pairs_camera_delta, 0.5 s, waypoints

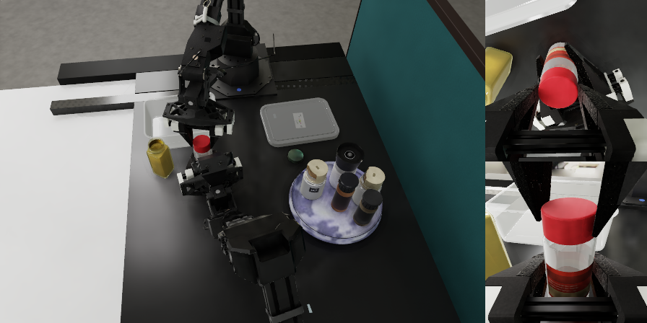R -101 -17 963, -32 -68 66, 95 -26 19, 39. L -96 -46 907, -1 61 79, 99 11 -8, 41. Camera 815, 0 -59 -81

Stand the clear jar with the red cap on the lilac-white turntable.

R: position x=-1 y=-2 z=-2 rotation rx=+0.3 ry=-0.1 rz=-0.2 grip=-10 | L: position x=-2 y=-12 z=-10 rotation rx=+1.4 ry=+1.0 rz=+0.9 grip=+18
